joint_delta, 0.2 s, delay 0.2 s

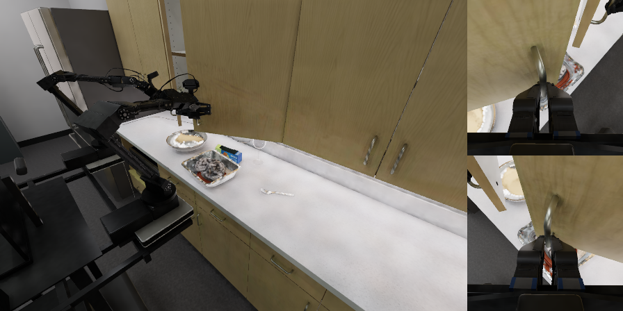R joints 16 -28 37 40 38 -53, 322 -116 418, 56 57 -60, 71 -70 0, 7. L joints -26 -30 37 -29 34 39, 305 86 416, 54 -58 -61, -73 -68 0, 7. Camera -228 -897 780, 61 59 -52, 70 -72 0

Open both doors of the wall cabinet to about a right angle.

R415394554554595429493 L580381561415591608493
